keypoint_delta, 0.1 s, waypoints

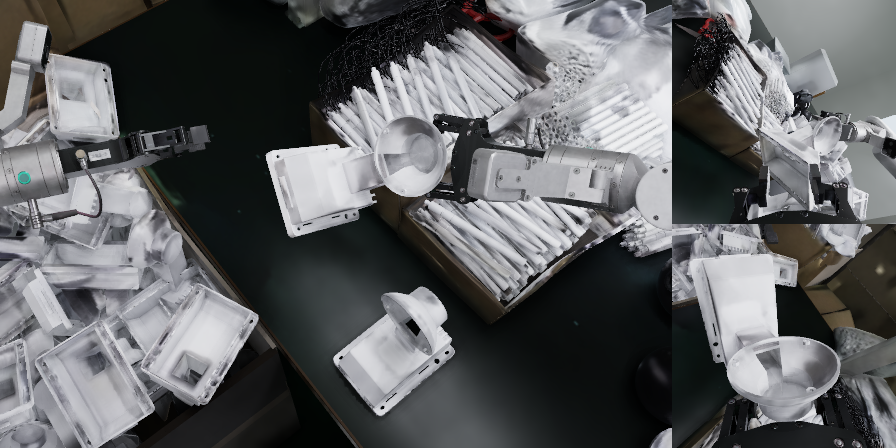R 99 645 389, -82 41 40, 7 -62 78, 48. L -158 634 400, 93 17 33, 29 -89 -35, 38. Camera 882, 0 90 43, 100 0 0

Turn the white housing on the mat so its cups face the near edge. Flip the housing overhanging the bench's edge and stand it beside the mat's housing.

R462494498538525524520578455 L444484514499567481469562484
